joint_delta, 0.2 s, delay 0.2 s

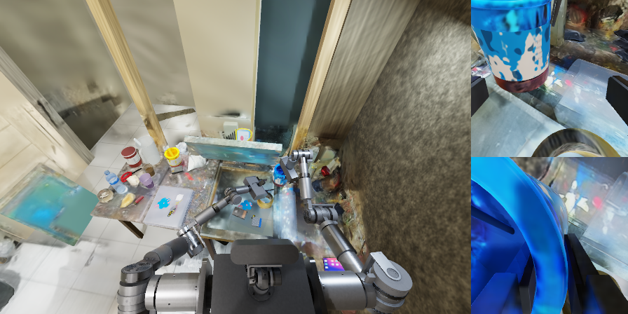R joints 161 -98 -81 -43 -14 101 72, 677 -259 157, 21 -4 -98, -94 -29 -19, 14. L joints -123 -103 144 -67 -39 30 21, 620 -141 150, 39 -84 -38, -91 -42 0, 78. Camera -93 53 1243, 66 2 -75, -1 -100 -3

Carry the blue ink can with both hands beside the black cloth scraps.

R504498495483502531475486 L500500500500500500500501
